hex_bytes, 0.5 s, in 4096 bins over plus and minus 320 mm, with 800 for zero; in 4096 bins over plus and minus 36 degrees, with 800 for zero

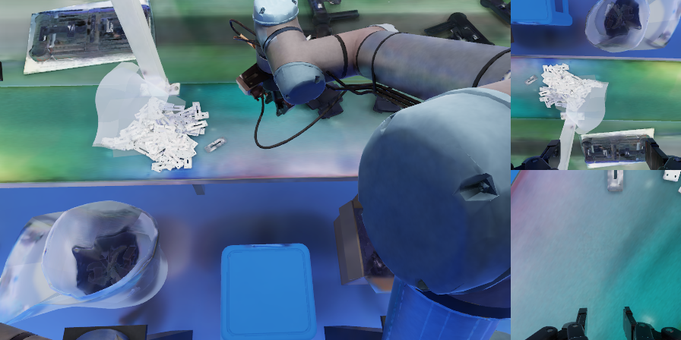R 58 692 497, 7 100 6, -58 -1 81, 41. L -361 322 276, -1 89 46, -100 1 -5, 88. Camera 738, 1 91 41, 100 -1 0

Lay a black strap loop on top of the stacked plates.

6397518038217778208A7800800800800800800000
